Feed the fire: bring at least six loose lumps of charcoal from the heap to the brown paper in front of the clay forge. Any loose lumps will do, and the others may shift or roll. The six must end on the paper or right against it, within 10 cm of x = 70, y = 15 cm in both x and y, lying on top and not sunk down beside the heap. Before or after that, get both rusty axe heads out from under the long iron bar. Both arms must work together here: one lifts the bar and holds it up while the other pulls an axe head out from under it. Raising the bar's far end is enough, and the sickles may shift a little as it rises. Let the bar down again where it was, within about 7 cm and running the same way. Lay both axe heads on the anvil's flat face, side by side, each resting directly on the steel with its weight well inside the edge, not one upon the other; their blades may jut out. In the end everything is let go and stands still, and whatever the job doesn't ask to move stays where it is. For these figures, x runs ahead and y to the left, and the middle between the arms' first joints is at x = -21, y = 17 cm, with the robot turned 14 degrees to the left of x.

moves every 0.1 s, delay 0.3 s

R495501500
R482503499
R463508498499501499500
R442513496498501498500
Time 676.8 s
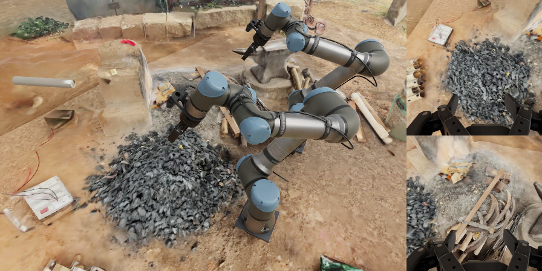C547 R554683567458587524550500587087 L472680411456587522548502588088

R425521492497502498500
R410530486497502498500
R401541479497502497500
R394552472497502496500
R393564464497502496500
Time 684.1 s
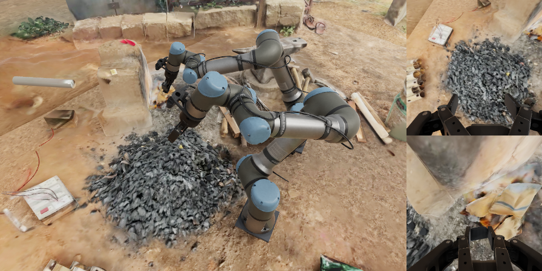C547 R438739564469594514539500592035 L472680411456587522548502588088

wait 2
R496503510499504500490
R487510535497514500490
R479521570494528501490
R477532598492539501490
R484539608492542501490
R492538598493537501490
R500528569496526500490
R501514533498512500490
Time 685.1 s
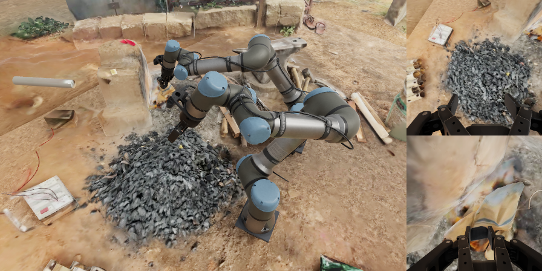C547 R430747589473595517569506572035 L472680411456587522548502588088

R502505510499504499490
R502502502
R502502502
R502502501
R502502501
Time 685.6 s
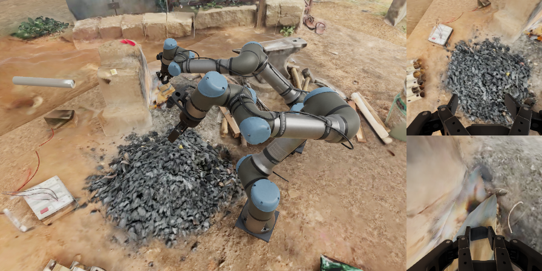C547 R429755610478596519586510549035 L472680411456587522548502588088

R502502501
R502501501
R502501501
R501501501500500500514
R501501501500500500510
R502499501500500500510
R502498500500500500506
R505483493
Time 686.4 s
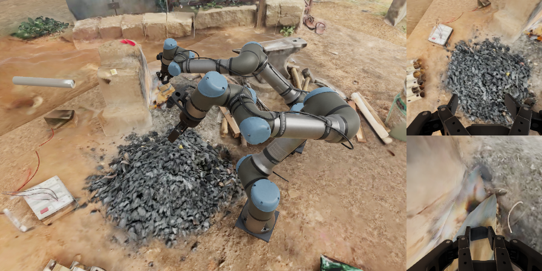C547 R429755611478596519587510549037 L472680411456587522548502588088

R507468486
R510459468
R510462457
R510463448
R509463449
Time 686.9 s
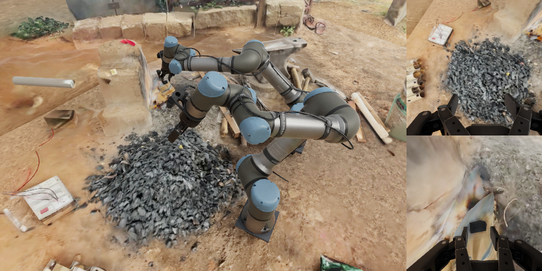C547 R431749608478596519587510549045 L472680411456587522548502588088

R506476466
R503489485
R500498499
hold
R500498500
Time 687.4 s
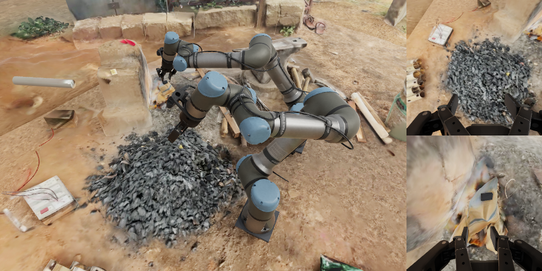C547 R435736589478596519587510549045 L472680411456587522548502588088

R500498500
R500498500
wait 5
R498503493501498500500
R495510472501492500500
R492521443502485499500
R493532414503477499500
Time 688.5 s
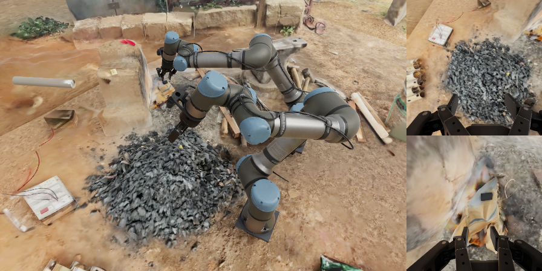C547 R435735589478596519587510549045 L472680411456587522548502588088

R499539395504472499500
R509544382504468500500
R519544380504466500500
R530544384505466500500
R537540396505468500500
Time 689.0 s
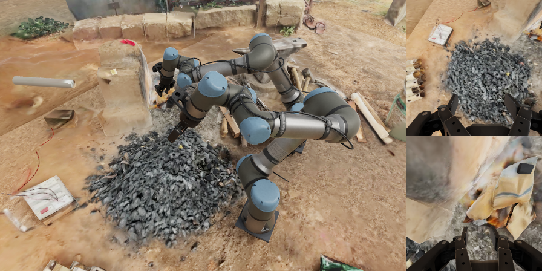C547 R434747557474595516568507573045 L472680411456587522548502588088

R539533413504473500500
R534525435503479500500
R524516460502487500500
R512507482501494501500
R503501495
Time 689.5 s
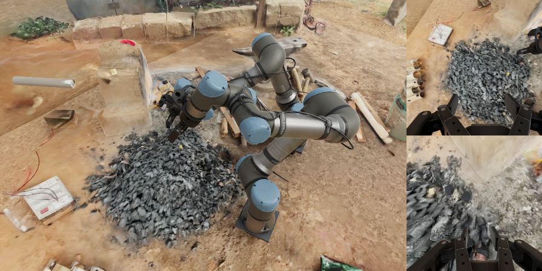C547 R448765510468594508526501596045 L472680411456587522548502588088

hold
hold
hold
R499504500500496499500
R498507500500492499500
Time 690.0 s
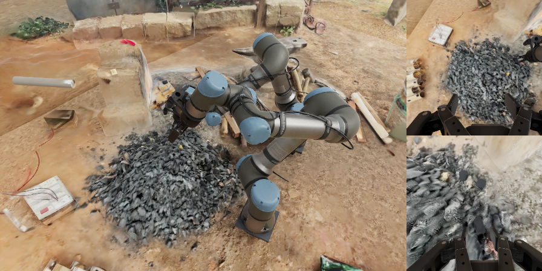C547 R453768503466594506518500598045 L472680411456587522548502588088

R497509501500490500500
R497508502500492500500
R498508502500493500500
R498508501500493499500
R498506501500493500500
R498506501500494500500
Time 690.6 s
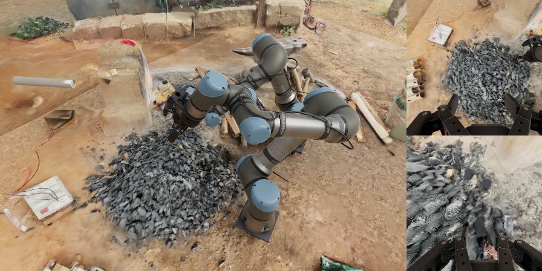C547 R452770503466594502507500600045 L472680411456587522548502588088

R498505501500495500500
R499507501500495500500
R499505501500496500500
R499504501500497500500
R500505501500497499500
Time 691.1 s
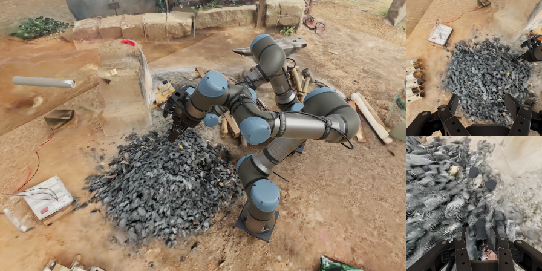C547 R451772503466594499498500600045 L472680411456587522548502588088

R499505501500497499500
R499504501500497500500
R499504501500497500500
R499504501500497500500
R499505502500497499500
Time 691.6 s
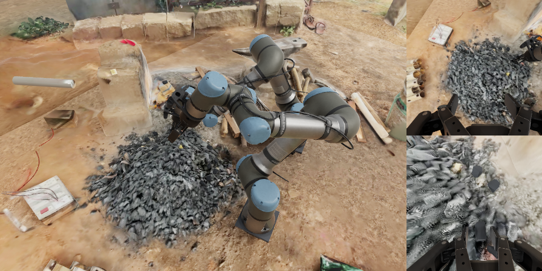C547 R451774503466594497492500600045 L472680411456587522548502588088

R499504501500497500500
R499504501500496500500
R499504501500496500500
R499505502500497499500
R499503501
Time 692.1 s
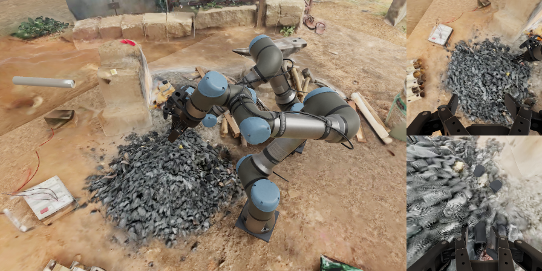C547 R450775503466594496487500599045 L472680411456587522548502588088

R500502501
hold
hold
hold
hold
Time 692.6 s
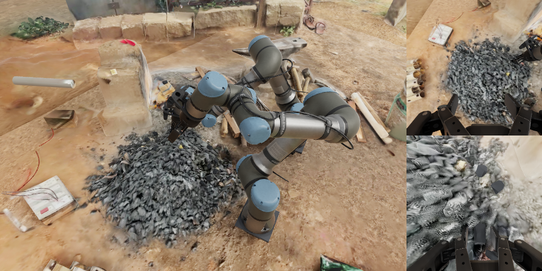C547 R450775503467594495484500599045 L472680411456587522548502588088

R500501500500500500460
R500501500500500500460
R500501500500500500460
R502499500500500500471
R500499500500500500479
R501499500500500500479
R500491500500500500479
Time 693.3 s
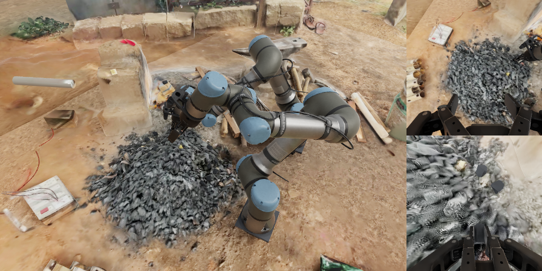C547 R450775503466594494484500599021 L472680411456587522548502588088

R499483500
R498467515500505500490
R494457530500510501490
R491454547500516501490
R490459551500518501490
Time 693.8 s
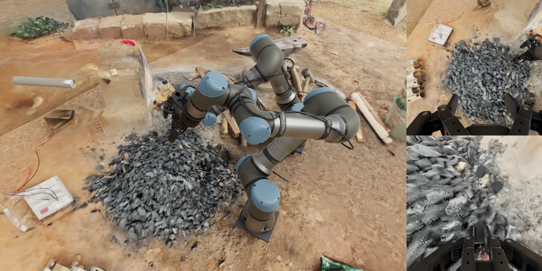C547 R450772504467594495484500599021 L472680411456587522548502588088

R490462554500519500490
R491462554500518500490
R491461555500518500490
R491462555500519501490
R491461555500519501490
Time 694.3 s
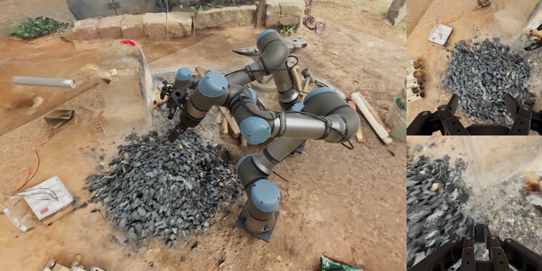C547 R447755524467594503509500600021 L472680411456587522548502588088

R491462554500519501490
R494476535500512500490
R497490515500505500490
hold
hold
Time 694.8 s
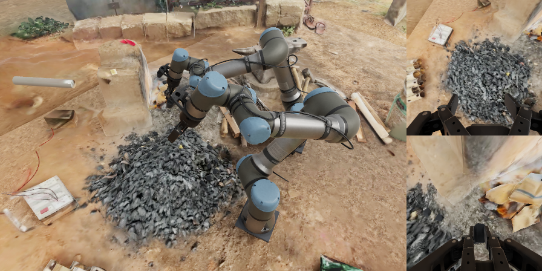C547 R442738548468594512536500593021 L472680411456587522548502588088

hold
hold
R495502511499504500490
R485509540497515500490
R475522579495529500490
R473533610493539501490
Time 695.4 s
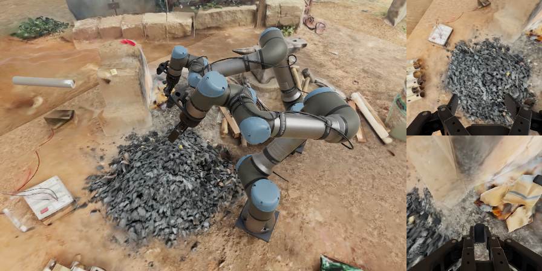C547 R442737550469594513539500592021 L472680411456587522548502588088

R480540622492542501490
R491539612493538501490
R499530578495526500490
R502516538498513500490
R501505509500503500490
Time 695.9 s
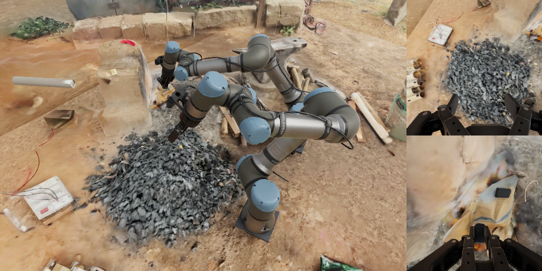C547 R432748589475595518577508563021 L472680411456587522548502588088

hold
hold
hold
hold
R500500500500500500514
